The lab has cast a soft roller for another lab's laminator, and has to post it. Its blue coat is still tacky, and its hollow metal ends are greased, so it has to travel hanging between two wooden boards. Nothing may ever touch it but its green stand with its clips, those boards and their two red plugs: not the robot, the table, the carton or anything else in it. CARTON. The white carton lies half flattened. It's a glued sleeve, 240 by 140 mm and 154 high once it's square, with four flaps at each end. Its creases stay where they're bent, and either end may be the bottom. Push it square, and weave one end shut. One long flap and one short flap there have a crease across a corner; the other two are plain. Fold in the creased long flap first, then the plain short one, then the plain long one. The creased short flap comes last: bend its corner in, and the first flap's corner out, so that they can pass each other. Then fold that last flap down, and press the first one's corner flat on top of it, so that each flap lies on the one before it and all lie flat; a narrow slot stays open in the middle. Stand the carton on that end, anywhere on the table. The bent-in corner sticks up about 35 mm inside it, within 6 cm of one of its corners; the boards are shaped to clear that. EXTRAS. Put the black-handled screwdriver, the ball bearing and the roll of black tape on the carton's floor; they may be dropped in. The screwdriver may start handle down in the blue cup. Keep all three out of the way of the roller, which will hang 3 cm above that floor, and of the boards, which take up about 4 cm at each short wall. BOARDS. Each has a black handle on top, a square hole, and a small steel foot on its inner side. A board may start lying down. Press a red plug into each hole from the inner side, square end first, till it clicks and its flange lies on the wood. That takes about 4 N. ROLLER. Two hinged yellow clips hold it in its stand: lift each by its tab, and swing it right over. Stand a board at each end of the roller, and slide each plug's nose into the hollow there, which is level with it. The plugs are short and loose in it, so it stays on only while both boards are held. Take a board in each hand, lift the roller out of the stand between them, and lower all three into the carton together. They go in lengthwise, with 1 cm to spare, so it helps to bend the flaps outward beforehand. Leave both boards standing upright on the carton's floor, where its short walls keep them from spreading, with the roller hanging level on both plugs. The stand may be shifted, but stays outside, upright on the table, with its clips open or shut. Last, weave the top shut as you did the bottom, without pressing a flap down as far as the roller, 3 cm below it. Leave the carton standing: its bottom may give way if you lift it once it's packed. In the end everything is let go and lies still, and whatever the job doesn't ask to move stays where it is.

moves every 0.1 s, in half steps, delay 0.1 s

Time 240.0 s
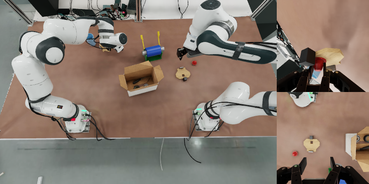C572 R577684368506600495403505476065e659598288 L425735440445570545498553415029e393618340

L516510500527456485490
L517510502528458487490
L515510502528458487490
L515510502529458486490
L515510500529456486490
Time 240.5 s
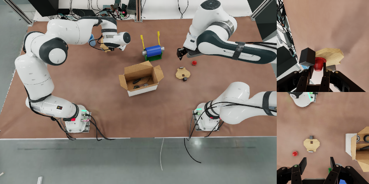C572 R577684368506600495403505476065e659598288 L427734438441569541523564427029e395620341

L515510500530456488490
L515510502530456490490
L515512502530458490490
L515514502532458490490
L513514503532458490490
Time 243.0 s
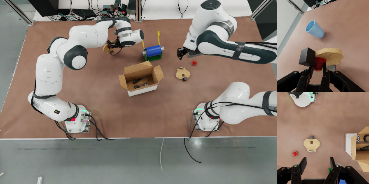C572 R577684368506600495403505476065e659598288 L436735428423562518561562550029e412635345

L502530508516488504490
L502528508514488505490
L502520508513490503490
L502516508511492503490
L502510508509494504490
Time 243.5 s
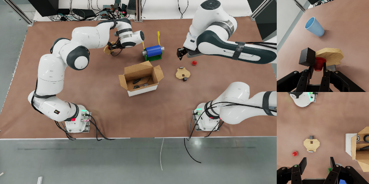C572 R577684368506600495403505476065e659598288 L437738428423562516559560554029e413638346

L500508508510496506490
L500508508510496506490
L500510508510496506490
L500510508510496506490
L498510509510496506490
L498510509510496506490
L498510509510496506490
L498510509510496506490
L500510508510496506490
L500508506507496504490
L501506506505498503490
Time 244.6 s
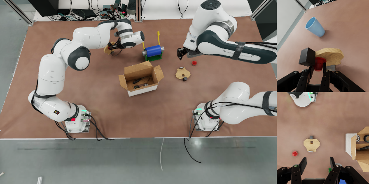C572 R577684368506600495403505476065e659598288 L437739429422560517558559556029e414639346

L501502506
L500500506
L497498505
L497500505
L499500504
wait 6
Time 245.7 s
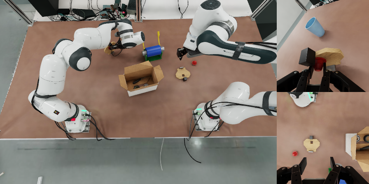C572 R577684368506600495403505476065e659598288 L437739429422560517558559557029e415640346

hold
hold
hold
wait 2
L498508500504502499490
L498516499506504499490
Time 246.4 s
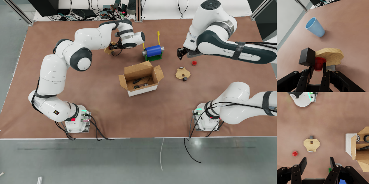C572 R577684368506600495403505476065e659598288 L437740429422560517557559557029e415640346

L498518499506504499490
L498522499506506499490
L498522500504506499490
L498520500504506499490
L498520500504506499490
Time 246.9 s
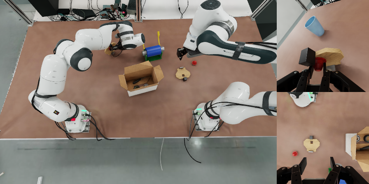C572 R577684368506600495403505476065e659598288 L437742429422559518557557559029e416641346

L499522502502506500490
L499518502502506500490
L499514502
L499508502
L499504502501504498527
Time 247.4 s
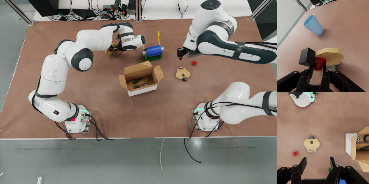C572 R577684368506600495403505476065e659598288 L437745429421559519557558559029e416642347

L499504502501504498527
L499504502501504498527
L499504502501504498519
L499504502501504498506
L499504502
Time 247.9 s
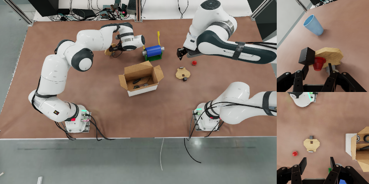C572 R577684368506600495403505476065e659598288 L437745429421559519557557559056e416642347

hold
hold
hold
L497498497
L497494497
